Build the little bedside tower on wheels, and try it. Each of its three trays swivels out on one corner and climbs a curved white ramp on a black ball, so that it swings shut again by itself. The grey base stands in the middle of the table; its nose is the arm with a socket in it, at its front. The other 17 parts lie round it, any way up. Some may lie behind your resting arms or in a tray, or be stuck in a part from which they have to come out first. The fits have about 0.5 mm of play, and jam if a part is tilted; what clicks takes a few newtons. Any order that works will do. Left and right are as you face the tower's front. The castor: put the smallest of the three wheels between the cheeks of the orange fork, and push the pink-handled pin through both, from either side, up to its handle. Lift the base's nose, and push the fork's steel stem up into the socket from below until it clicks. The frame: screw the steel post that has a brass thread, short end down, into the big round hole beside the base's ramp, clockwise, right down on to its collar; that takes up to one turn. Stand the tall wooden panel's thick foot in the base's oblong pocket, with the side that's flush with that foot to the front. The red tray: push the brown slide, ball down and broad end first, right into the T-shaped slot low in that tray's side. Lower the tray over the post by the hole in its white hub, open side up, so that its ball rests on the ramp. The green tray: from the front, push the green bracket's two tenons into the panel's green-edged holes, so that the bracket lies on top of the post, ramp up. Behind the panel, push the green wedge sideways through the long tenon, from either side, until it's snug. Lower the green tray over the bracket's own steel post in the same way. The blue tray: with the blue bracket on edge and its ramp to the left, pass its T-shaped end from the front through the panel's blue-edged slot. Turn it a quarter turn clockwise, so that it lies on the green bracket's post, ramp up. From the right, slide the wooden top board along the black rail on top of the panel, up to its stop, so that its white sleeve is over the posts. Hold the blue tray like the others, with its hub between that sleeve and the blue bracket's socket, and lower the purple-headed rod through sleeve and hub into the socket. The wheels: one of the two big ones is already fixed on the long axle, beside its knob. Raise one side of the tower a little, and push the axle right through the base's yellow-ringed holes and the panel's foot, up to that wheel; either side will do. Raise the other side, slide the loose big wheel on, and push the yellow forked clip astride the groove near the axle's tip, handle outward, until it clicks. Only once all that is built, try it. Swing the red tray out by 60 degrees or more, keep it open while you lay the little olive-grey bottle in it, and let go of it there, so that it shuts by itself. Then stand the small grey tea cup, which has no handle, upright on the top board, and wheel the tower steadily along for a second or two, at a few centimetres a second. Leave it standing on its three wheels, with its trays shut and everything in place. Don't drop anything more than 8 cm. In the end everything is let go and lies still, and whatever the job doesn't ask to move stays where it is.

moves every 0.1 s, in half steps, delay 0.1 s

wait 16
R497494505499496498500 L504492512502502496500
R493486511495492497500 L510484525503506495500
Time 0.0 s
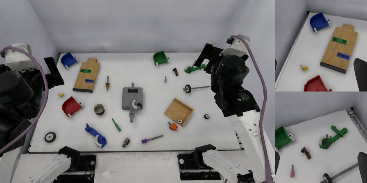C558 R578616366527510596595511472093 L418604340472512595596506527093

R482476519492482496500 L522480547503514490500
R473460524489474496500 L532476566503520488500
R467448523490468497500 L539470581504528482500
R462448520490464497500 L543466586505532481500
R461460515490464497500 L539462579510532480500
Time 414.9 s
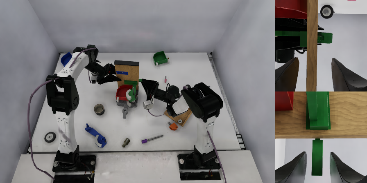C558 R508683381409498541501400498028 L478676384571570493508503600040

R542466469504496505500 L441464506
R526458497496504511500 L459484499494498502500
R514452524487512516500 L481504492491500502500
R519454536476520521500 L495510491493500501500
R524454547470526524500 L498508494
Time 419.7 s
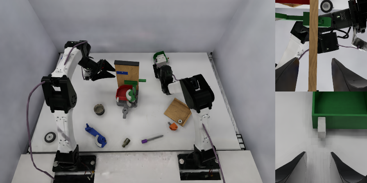C558 R537705427484524596596481521028 L471670385571570492507504600040

hold
hold
hold
R498498517498500501500
R498500532497500502500
R498502530
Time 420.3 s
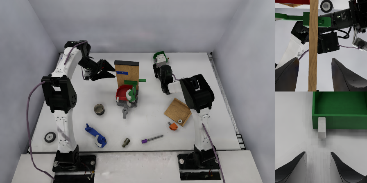C558 R537705429484525596596481521028 L471670385571570492507504600040

R500512526
R498520520494498502500
R495520519
R494516518
R494512515
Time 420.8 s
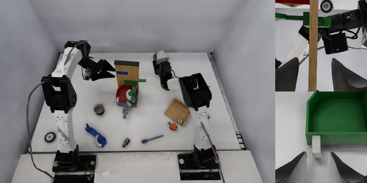C558 R537705435486525596596482519028 L471670385571570492507504600040

R492508516
R493506513
R494508512
R495510509
R495508507
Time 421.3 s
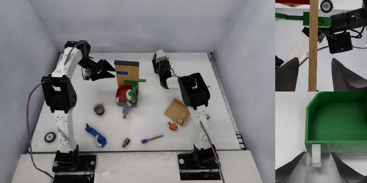C558 R537706438485525596596482519028 L471670385571570492507504600040

R497508502
R497508500
R497506500500498500500
R497506500
R497504500
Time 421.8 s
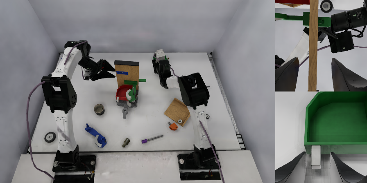C558 R537707438485526595596482520028 L471670385571570492507504600040

hold
hold
R496502501
R496502501
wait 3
R498496501
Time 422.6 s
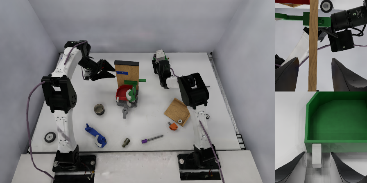C558 R537708438485526595596482520028 L471670385571570492507504600040

R483488501507496502500
R469482499510492503500
R472482500510494503500
R477484500510494503500
R493492501503500500490
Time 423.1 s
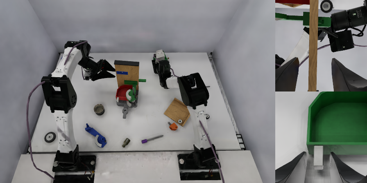C558 R536707439484525596596482521028 L471670385571570492507504600040

R507502499499502498490
R507504499499502498475
R504502499499502498481
R498504497499500498490
R498504497499500498492
